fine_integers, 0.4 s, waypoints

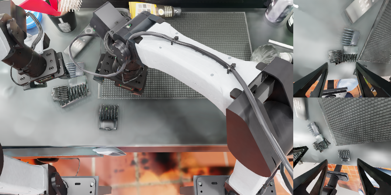R 262 76 102, -1 31 -95, -23 -93 -30, 73. L 290 247 75, 7 -18 -98, 26 -94 20, 67. Camera 7 3 701, 34 -1 -94, -1 -100 1
26172,7573,10194,-28156,3224,634,7318,29034,24701,7487,29201,4039,722,6746

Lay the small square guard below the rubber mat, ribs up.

26166,7567,10185,-28156,3224,635,7366,27376,27090,5645,30469,2998,-1159,7286
